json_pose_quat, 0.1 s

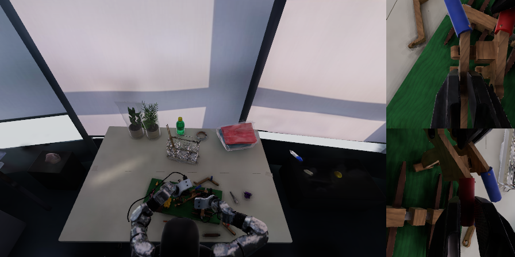R 321 -85 97, 62 48 -62, 71 1 71, 13. L 338 -18 85, 25 -64 -72, -94 -34 -2, 8. Camera -104 -17 1073, 69 -1 -73, 2 -100 3
{"right": {"position": [0.321, -0.085, 0.097], "rotation": [0.100, 0.564, 0.702, 0.423], "gripper": 0.013}, "left": {"position": [0.338, -0.018, 0.085], "rotation": [0.206, 0.758, -0.535, 0.310], "gripper": 0.008}}

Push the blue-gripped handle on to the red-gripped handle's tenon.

{"right": {"gripper": 0.000}, "left": {"position": [0.330, -0.020, 0.085], "rotation": [0.210, 0.760, -0.532, 0.309], "gripper": 0.000}}
